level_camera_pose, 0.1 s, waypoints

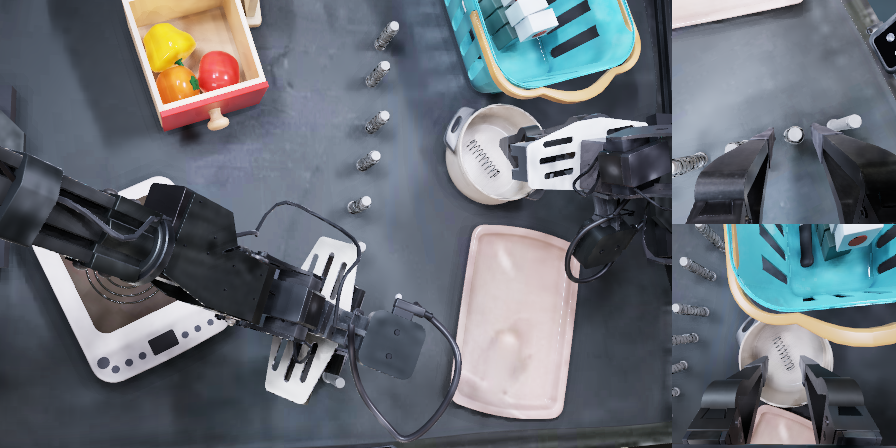R 356 631 166, -18 95 26, 97 13 22, 30. L 161 657 -47, 58 79 -22, -35 0 -94, 27. Camera 715, 22 97 10, 98 -22 0
R589658291482595526597513522030 L540664238558579478465500406027

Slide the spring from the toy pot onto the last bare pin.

R589658291481595526597513522032 L540661238558579478465499406027
